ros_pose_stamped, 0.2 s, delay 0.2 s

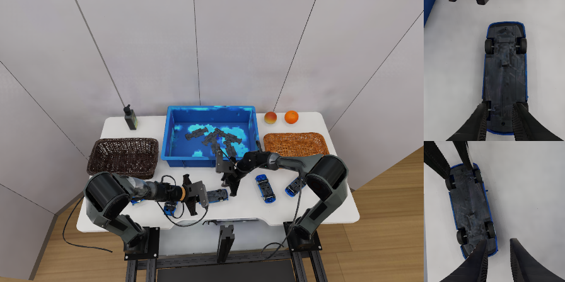R 199 -33 106, 2 44 -90, 100 -7 -1, 19. L 159 65 74, 22 -57 -79, -97 -20 -13, 22. Camera -192 35 1018, 55 -2 -84, -4 -100 0
right_pose: {position: {x: 0.1994, y: -0.0332, z: 0.1060}, orientation: {x: -0.714, y: -0.663, z: -0.161, w: 0.157}}
right_gripper: {position: 0.0189}
left_pose: {position: {x: 0.1586, y: 0.0652, z: 0.0739}, orientation: {x: 0.720, y: -0.615, z: 0.283, w: 0.151}}
left_gripper: {position: 0.0221}

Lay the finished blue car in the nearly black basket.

right_pose: {position: {x: 0.3107, y: -0.0598, z: 0.1754}, orientation: {x: -0.876, y: -0.433, z: -0.188, w: 0.099}}
right_gripper: {position: 0.0457}
left_pose: {position: {x: 0.1658, y: 0.0502, z: 0.0906}, orientation: {x: 0.748, y: -0.628, z: 0.211, w: 0.042}}
left_gripper: {position: 0.0484}
